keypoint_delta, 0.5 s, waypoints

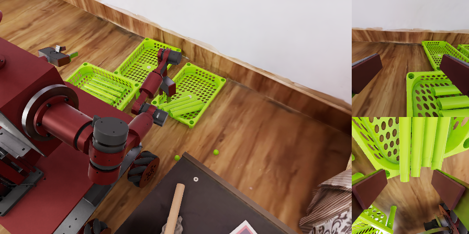R -59 1067 880, 2 99 -10, 60 -9 -79, 69. L -623 958 1136, 49 33 81, 86 -1 -52, 92. Camera 1229, 0 82 57, 100 0 0

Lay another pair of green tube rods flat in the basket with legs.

R496528492503500496496500502
